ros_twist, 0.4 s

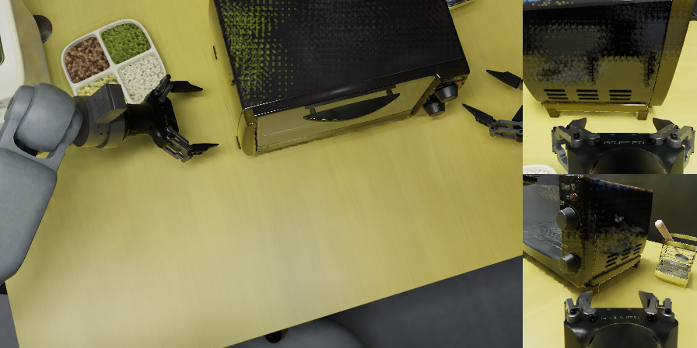R 560 -318 45, 54 78 -32, 83 -55 9, 72. L 482 140 55, 27 -74 -62, -94 -34 0, 100. Camera 148 35 1146, 21 1 -98, 6 -100 0

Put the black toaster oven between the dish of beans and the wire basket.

right_twist: {linear: {x: -0.031, y: -0.013, z: 0.006}, angular: {x: 0.04, y: 0.09, z: -0.03}}
right_gripper: {position: 0.091}
left_twist: {linear: {x: -0.017, y: 0.004, z: 0.008}, angular: {x: 0.00, y: 0.00, z: 0.00}}
left_gripper: {position: 0.101}
